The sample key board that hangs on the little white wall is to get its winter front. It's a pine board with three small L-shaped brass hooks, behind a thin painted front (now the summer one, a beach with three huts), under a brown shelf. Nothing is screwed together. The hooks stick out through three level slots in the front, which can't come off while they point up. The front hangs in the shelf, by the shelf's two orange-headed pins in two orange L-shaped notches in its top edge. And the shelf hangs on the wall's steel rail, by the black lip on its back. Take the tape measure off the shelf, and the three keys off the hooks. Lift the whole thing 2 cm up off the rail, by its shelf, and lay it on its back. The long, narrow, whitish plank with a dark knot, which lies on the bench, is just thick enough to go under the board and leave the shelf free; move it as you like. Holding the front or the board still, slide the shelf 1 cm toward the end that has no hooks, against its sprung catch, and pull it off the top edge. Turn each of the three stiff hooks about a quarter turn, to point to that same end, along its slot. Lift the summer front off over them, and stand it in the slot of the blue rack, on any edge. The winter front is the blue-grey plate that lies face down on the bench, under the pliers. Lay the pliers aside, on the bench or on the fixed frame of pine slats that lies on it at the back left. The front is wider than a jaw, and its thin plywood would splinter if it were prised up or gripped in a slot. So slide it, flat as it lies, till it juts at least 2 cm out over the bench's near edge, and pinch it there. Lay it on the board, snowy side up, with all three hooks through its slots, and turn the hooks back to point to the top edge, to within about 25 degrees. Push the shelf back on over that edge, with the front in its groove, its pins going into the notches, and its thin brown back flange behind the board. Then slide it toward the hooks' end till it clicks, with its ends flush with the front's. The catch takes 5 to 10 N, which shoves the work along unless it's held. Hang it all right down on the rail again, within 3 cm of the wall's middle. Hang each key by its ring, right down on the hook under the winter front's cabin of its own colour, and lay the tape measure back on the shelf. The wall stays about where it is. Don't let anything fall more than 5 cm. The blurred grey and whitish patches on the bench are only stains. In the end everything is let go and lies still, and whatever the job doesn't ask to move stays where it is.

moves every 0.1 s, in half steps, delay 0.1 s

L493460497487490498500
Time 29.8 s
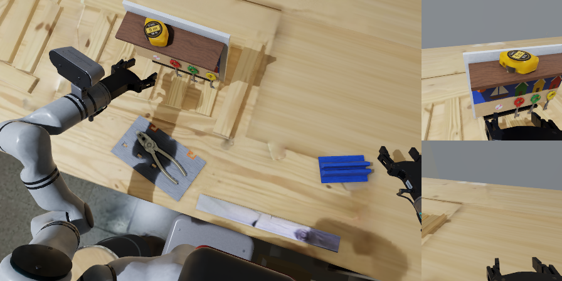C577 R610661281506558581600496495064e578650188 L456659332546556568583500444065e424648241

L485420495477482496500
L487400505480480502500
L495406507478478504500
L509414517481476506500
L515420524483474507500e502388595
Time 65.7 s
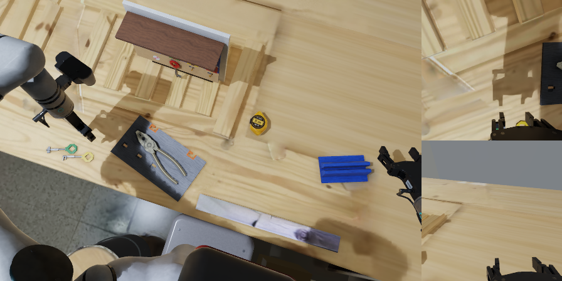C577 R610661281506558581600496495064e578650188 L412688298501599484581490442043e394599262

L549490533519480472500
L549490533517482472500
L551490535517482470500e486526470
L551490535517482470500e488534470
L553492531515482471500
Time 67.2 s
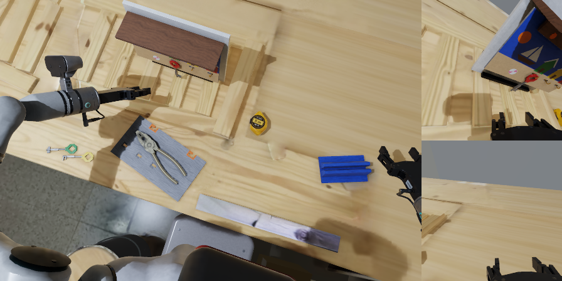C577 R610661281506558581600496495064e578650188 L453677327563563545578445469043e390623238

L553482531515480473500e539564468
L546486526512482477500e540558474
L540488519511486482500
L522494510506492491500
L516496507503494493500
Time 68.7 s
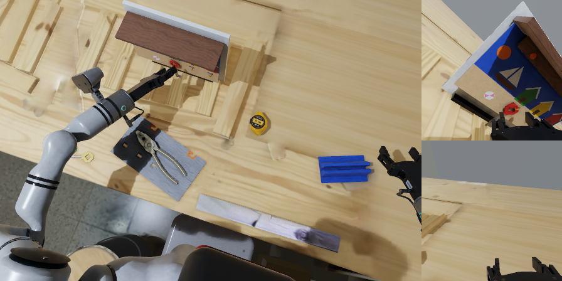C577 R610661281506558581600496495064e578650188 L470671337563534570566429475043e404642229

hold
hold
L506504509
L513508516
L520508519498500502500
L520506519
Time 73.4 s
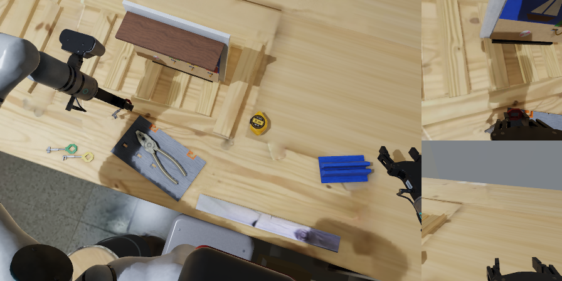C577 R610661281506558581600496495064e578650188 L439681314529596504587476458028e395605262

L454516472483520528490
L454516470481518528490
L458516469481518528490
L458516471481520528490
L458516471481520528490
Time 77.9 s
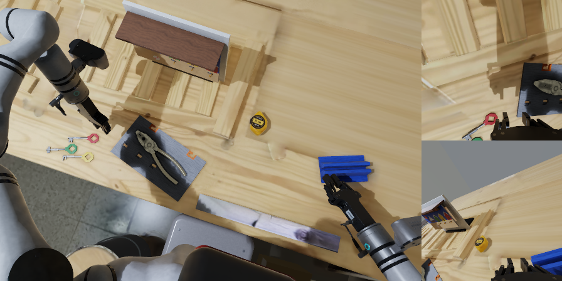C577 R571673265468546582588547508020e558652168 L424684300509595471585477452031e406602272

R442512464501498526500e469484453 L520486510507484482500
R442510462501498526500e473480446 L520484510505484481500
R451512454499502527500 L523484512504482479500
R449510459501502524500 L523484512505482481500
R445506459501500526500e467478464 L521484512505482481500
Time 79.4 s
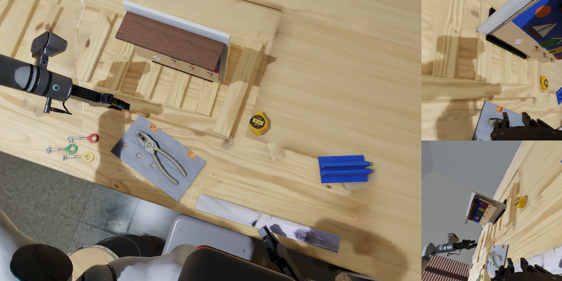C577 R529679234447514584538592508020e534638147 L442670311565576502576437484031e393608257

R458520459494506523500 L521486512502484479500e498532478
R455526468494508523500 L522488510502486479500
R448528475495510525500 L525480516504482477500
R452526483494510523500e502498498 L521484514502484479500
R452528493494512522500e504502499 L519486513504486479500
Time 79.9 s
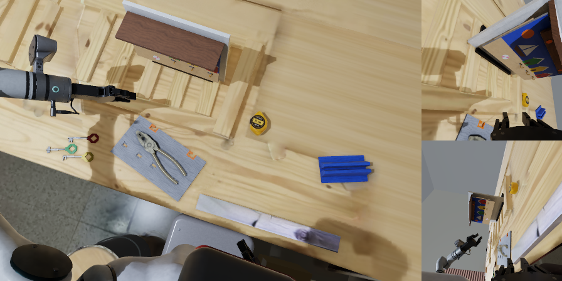C577 R516685226451507587518598502020e531635145 L448665315577562515564423491031e391615251

R452540495490514522500 L521482516504484477500
R453536499492512520500 L521484514502484479500
R474514505498506511500 L524478518504482477500
R493500505 L528474521505478471500
Re520498486 L529472523504476467500
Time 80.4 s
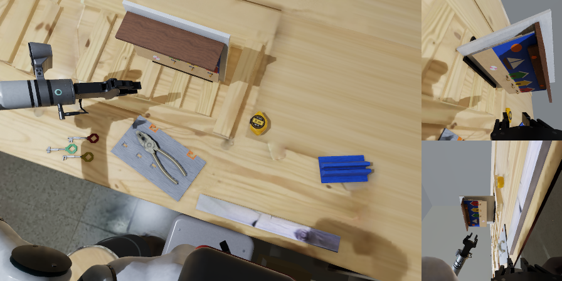C577 R507692224457506590504600496020e530637147 L453659320584545530548412496031e392623244

Re525496483 L529472523504476467500
R505504495 L527470523506476468500
R502502498 L526470521506476468500
L517484513502486479500
L516486511501488482500
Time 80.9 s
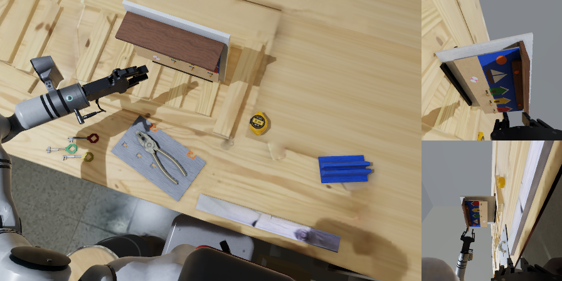C577 R507692225457505590504600496020e533637145 L459652326585520548523403499031e398634234

Re520498490 L515480515502486479500
Re524498487 L516480511502486479500
R506504497 L510490508502492489500
L509492506500494490500
L508490509500492490500
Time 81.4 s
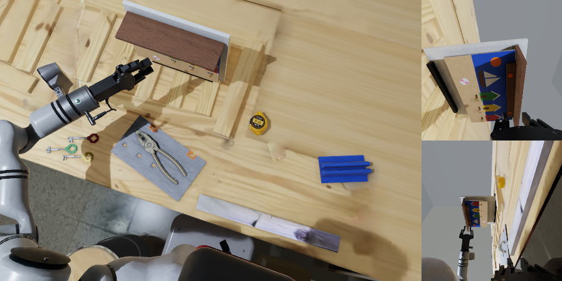C577 R507692225457505590504600496020e536636143 L462648329582508557510401499031e403640230

L511488506502492489500
Re517498493 L509490506502492489500e526520489
Re519498492 L507492505500494490500
L509494504500494492500
L507492505500494492500
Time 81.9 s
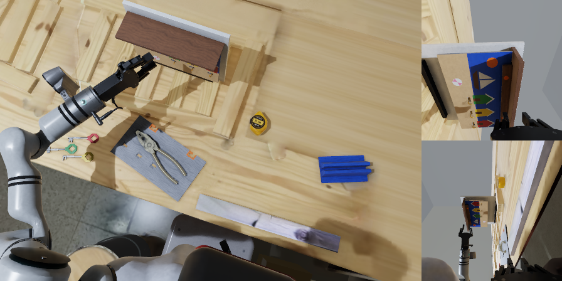C577 R507692225457505590504600496020e538636143 L464645331578500562502400498031e407644228

L505496503
hold
hold
hold
L524498518502498500500
L543496533
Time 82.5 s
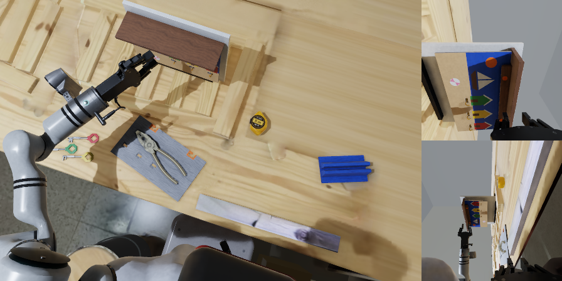C577 R507692225457505590504600496020e538636143 L465644332577498564499400498031e409645227

L537496522504500499500
L528496519
L527500523
L523500516
L514502508
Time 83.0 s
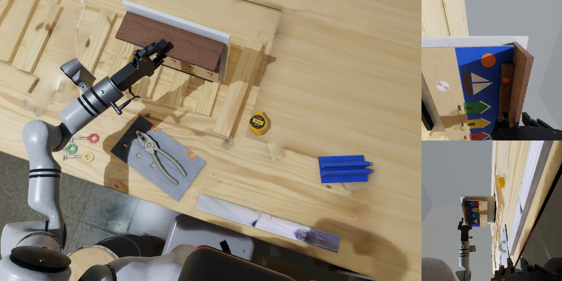C577 R507692225457505590504600496020e538636143 L473643338576496565499400496031e413647232

L509502506
L507502503498502500470
L504502501498502500470
L502502500500500502481
L502498500500500502493
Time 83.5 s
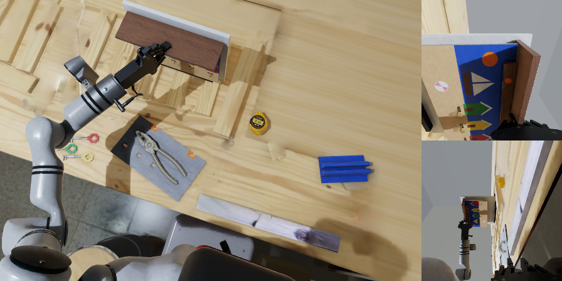C577 R507692225457505590504600496020e538636143 L474644339576497564499400496008e413647233

L502498500500500500493
L502498500502500500493
L502484500
L502472500
L502460500
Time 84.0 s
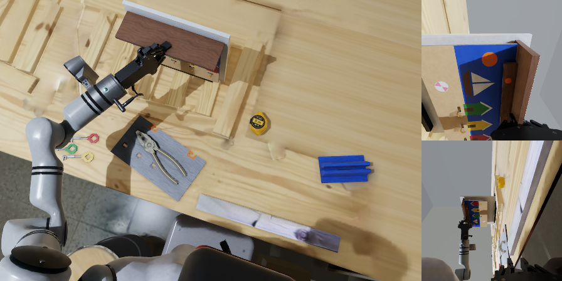C577 R507692225457505590504600496020e538636143 L474643339576497565499400497008e413647233

L500460500
L500474500
L500488500
L500496500
L500494500
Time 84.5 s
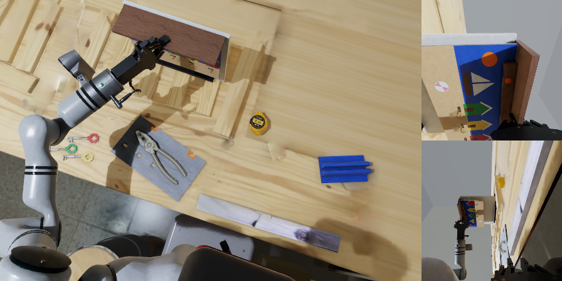C577 R507692225457505590504600496020e538636143 L475637339576497564499400496008e411645233

L500494500
L500494500
L500494500
L500494500
L500494500
L500496500
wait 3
L493496475498500500493
L488496447496502501493
L503518442483504507493
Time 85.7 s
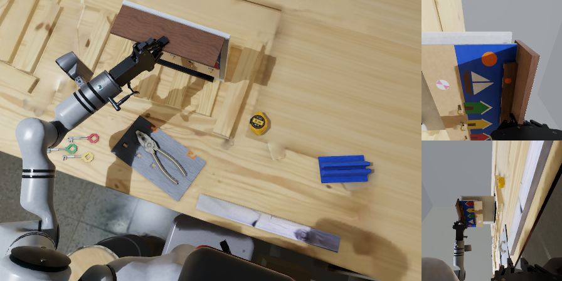C577 R507692225457505590504600496020e538636143 L474636336577497564499400496008e409644231

L523534451471504510493
L536540454470506514493
L535542459468506514493
L520526476482504512493
L520524476482502512493
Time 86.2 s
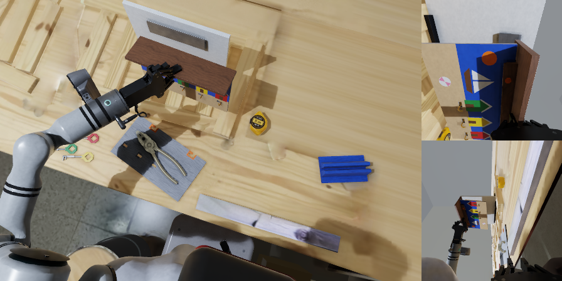C577 R507692225457505590504600496020e538636143 L481643323580518558506403522008e399637226

L530532466472502511493
L527526468484506511493e481476520
L522522477484502511493e488480525
L534530465472500511493
L531522468484506513493
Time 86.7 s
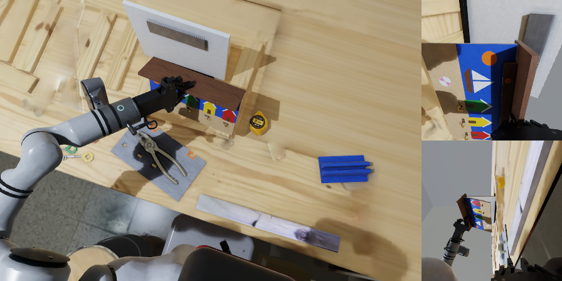C577 R507692225457505590504600496020e538636143 L489650314579536550513411544008e393630231

L525520473486504513493
L534526463476500511493
L532520465481504510493
L529518472483502509493
L535526461476500513493
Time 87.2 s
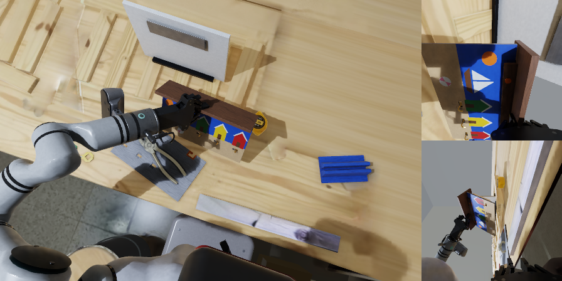C577 R507692225457505590504600496020e538636143 L497656305576552539521423561008e394628242

L536520463481502510493
L534516467483500509493e539516544
L537522458478498510493e548518550
L539518460481502508493
L538518462481500510493
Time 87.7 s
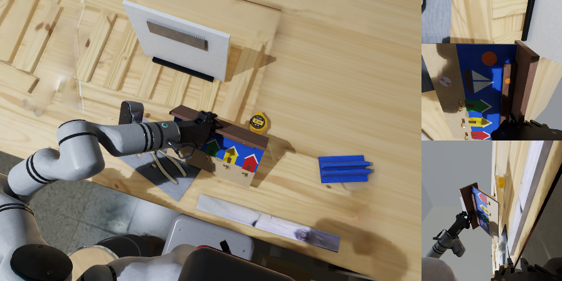C577 R507692225457505590504600496020e538636143 L505663293570566526528441576008e403629254

L538524456478498510493
L538518456481500510493
L537518458480498510493
L538522454478498510493
L538520454480498510493
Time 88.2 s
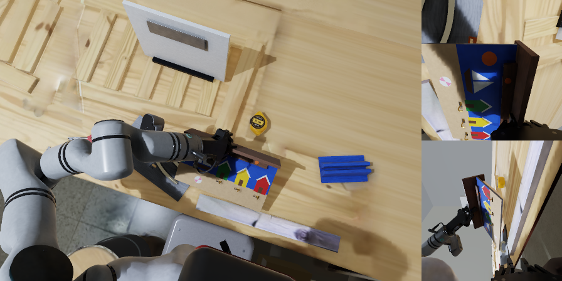C577 R507692225457505590504600496020e538636143 L514669281563577513530461587008e416630265

L538520452480498510493e571514519
L541520449480498510493e576516514
L541520447480496510493
L541520447480496510493
L537520450480496512493
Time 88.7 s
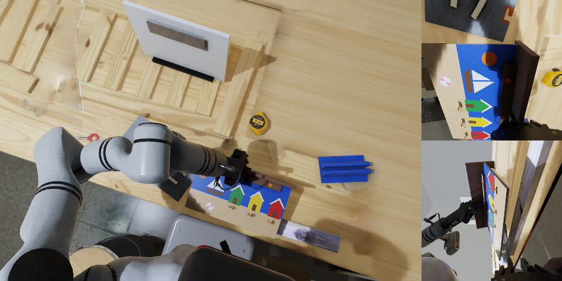C577 R507692225457505590504600496020e538636143 L523674268555584498530482594008e432633269

L534518453481498510493
L523512469489500506493e544518486
L513518481493498503493e528526478
L512526488494498503493
L508528490
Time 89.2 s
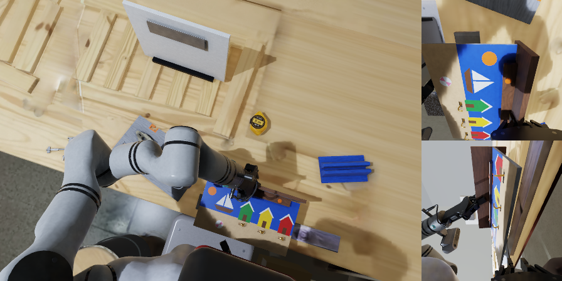C577 R507692225457505590504600496020e538636143 L528679259549587489530495595008e443635268

L506514497
L502512502
L503516504
L502518502
L502512502
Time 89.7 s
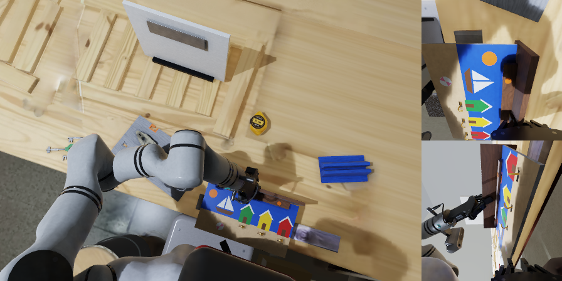C577 R507692225457505590504600496020e538636143 L529683258548587488530496595008e444637266

L500512502
L501514504
L501516504
L503512504
L502506502
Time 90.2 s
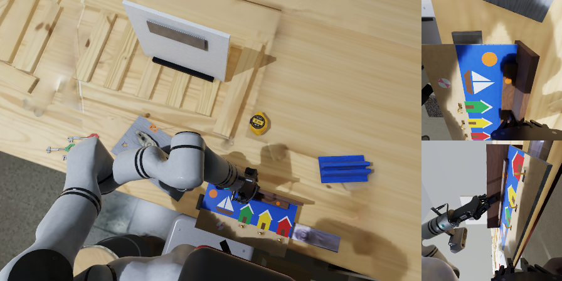C577 R507692225457505590504600496020e538636143 L529686258548587488530497595008e443638265

hold
hold
hold
hold
hold
hold
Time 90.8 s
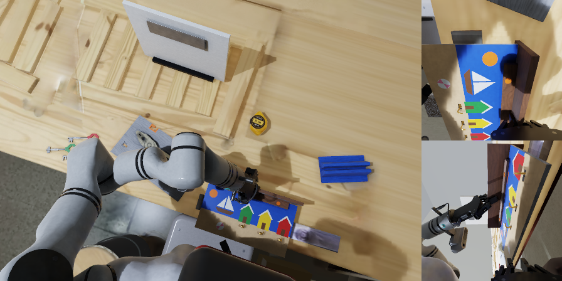C577 R507692225457505590504600496020e538637143 L529686258548587488530496595008e443639265

R492500514504502501500
R485500527507502503500
R488496525507502503500
R492496522507502503500
R492498520
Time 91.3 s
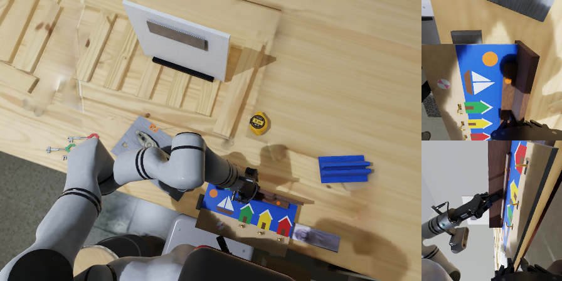C577 R504693228458502591502600499020e538639146 L529686258548587488530496595008e443639265

R492496522504502501500e512512512
R495498515e516510507
R498502511
R496500511
R494496513
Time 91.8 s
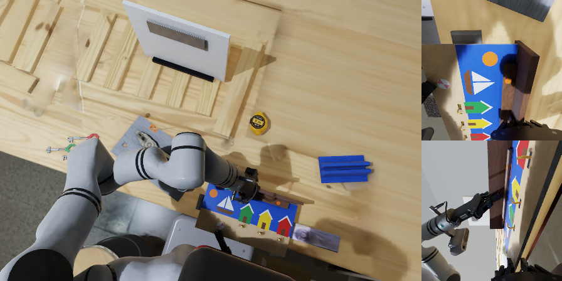C577 R503692232459500591502600501020e539641148 L529686258548587488530496595008e443639265

R493496516
R494498511e511508506
R495498505502500502480e513508506
R502502502502500502480
R500500502500500500490
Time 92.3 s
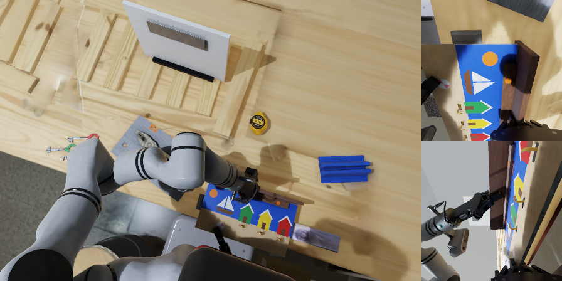C577 R502692234459499591501600502008e540642148 L529686258548587488530496595008e443639265

R500500502500500500495
R500502500500500500495
R500502500500500500495
hold
hold
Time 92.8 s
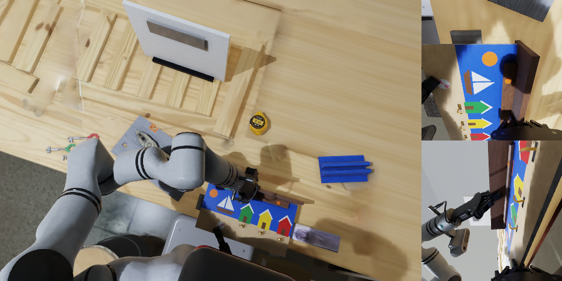C577 R502692234459498591501600502005e541642149 L529686258549587488529496595008e443639265

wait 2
L494500501
L490500502
L487500505
L487500505
L485502505
R504500501 L483502505
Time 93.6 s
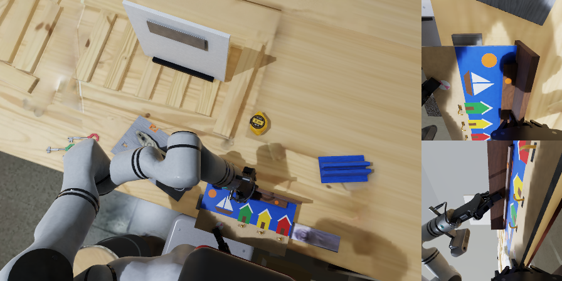C577 R501692234458498591501600503005e540642149 L528686259549586488529496596008e441639264

R504500501 L487502505
R504500501 L489504504
R506500501 L490504502
R506500501 L490504502
R506500501 L492504501
R506500501 L492504501
R506500501 L492504501
R506500501 L492504501
R506500501 L488504502
R506500501 L483504505
R507500503 L481506506
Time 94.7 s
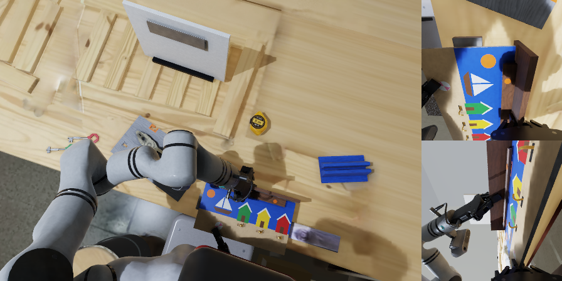C577 R501692234458498591501600503005e540642149 L526686259550586488529496596008e439639264

R509500502 L479506506
R509500502 L482506503
R509500502 L486506501
R509500502 L490506500
R509500502 L490506500
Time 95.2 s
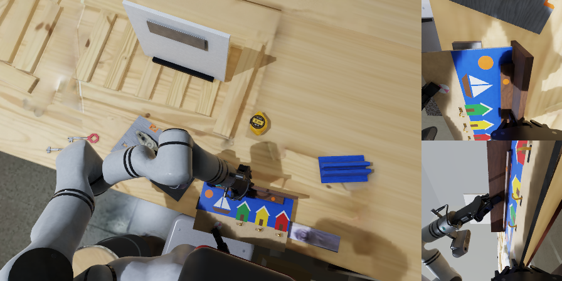C577 R500692234457498590501600503005e540642149 L525686260550586488529496596009e438639264

R509500502 L490506500
R509500502 L490506500
R509500502 L490506500
R509500502 L490506500
R509500502 L489506494
R509500502 L488506490
R509500502 L487506486
R509500502 L486506482
R509500502 L486506478
R509500502 L489506476
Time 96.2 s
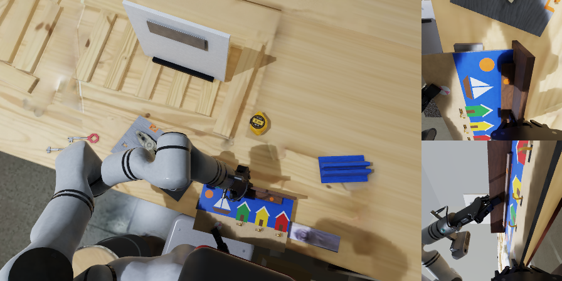C577 R500692234458498591501600502005e540642149 L524686260550586490528495596009e437639263

R509500504 L492506477
R509500504 L492506479494504503492
R509500504 L490506480494504503492
R509500504 L490506480494504503492
R509500504 L492504479496504503492
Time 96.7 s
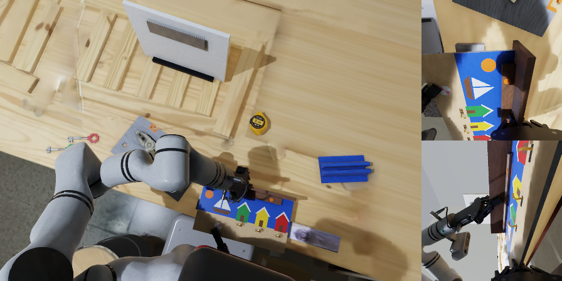C577 R500692233457498590501600502005e540642149 L524686259550586491527494596009e437640263

R509500504 L492504479497504505492
R509500504 L490506480497504505492
R509500504 L490506481496504503492
R509500504 L490506481496504503492
R509500504 L492506481496504503492
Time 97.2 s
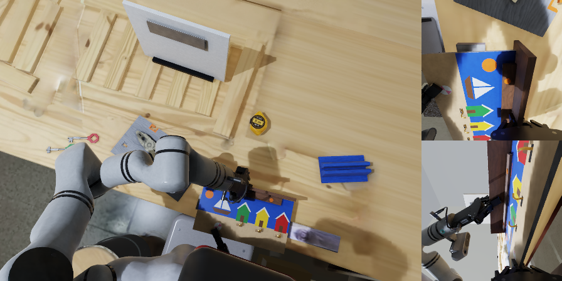C577 R500692233457498590501600502005e540642149 L524686259550586491527494596009e437640263

R509500504 L492506481497504505492
R509500504 L492506481497504505492
R509500504 L490506481496504503492
R509500504 L490506481496504503492
R509500504 L492506481496504503492
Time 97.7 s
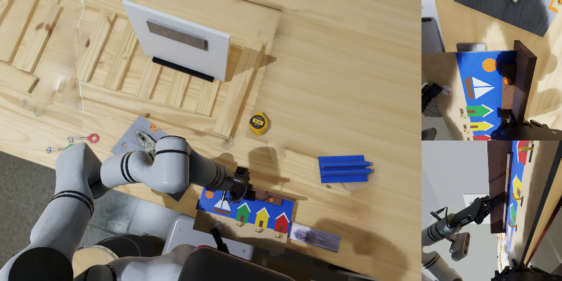C577 R500692233457498590501600502005e540642149 L524686259550586491527494596009e437640263

R509500504 L490506481497506505492
R509500504 L490506481497506505492
R509500504 L490504481496504503492
R509500504 L490504481494504503492
R511500504 L490506481494504503492
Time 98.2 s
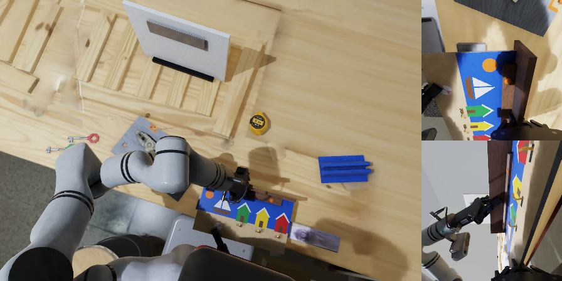C577 R500692233457498590501600502005e540642149 L524686259550586491527494596009e437640263

R511500506 L491506483497504505492
R509500506 L493506483497504505492
R509500506 L493506483496504503492
R509500504 L490506481496504503492
R509500504 L490504481496504503492
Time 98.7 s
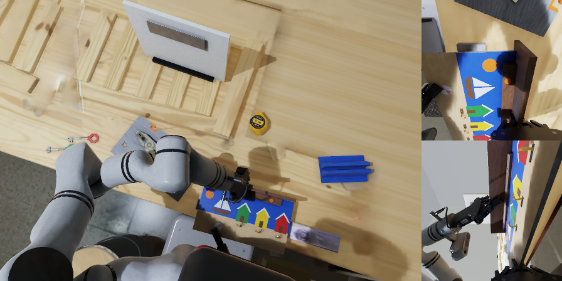C577 R500692233457498590501600502005e540642149 L524686259550586491527495596009e437640263

R509500506 L491504483496504503492
R509500506 L491506483497504505492
R509500506 L493506487497504505492
R509500506 L497506493496504503492
R509500506 L497504493
R509500504 L499504496
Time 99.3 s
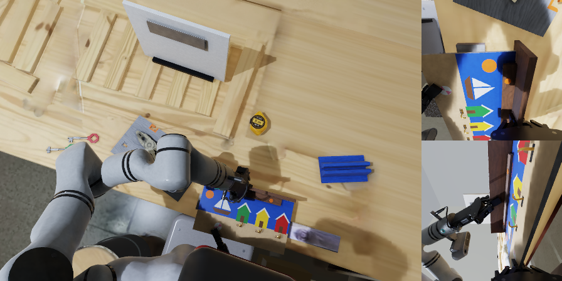C577 R500692233457498590501600502005e540642149 L524686259550586490528495596008e437640263

R509500504 L500502500
R509500504 L500502500
R509500504
R509500504 L497502496
R509500504 L497502496
